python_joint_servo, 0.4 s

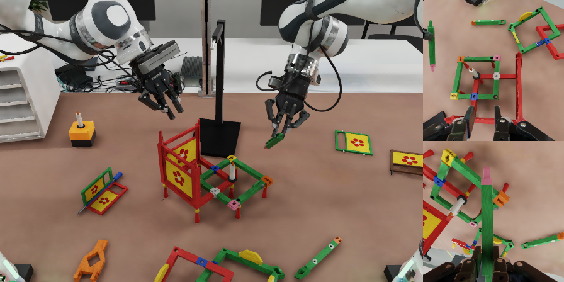R joints 58 11 -34 -120 39 100 9, 347 -200 223, -56 32 -77, -14 -95 -29, 16. L joints -35 -2 -7 -126 -40 127 118, 356 93 291, -24 -50 -83, -74 64 -17, 26. Camera -502 0 817, 81 -1 -59, 0 -100 1
right.servo_j([1.019, 0.194, -0.585, -2.099, 0.683, 1.741, 0.163])
right.gripper.move(0.016)
left.servo_j([-0.603, -0.036, -0.114, -2.205, -0.696, 2.218, 2.062])
left.gripper.move(0.026)

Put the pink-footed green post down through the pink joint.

right.servo_j([1.023, 0.183, -0.535, -2.132, 0.873, 1.686, 0.319])
right.gripper.move(0.000)
left.servo_j([-0.542, -0.057, -0.059, -2.195, -0.464, 2.052, 2.059])
